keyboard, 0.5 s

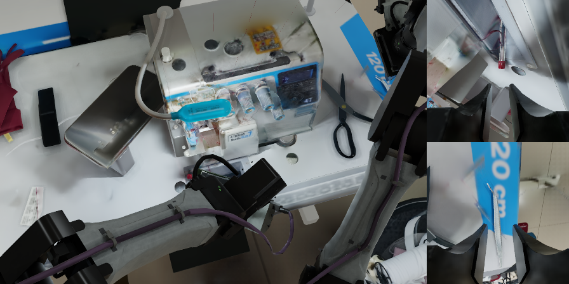R 400 712 554, 9 91 40, 96 -19 22, 32. L -31 729 300, -10 81 57, -31 52 -80, 22. Camera 779, 0 88 47, 100 0 0

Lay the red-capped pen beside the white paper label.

R> a1 r8 s5 L> d7 f9 w10 x1
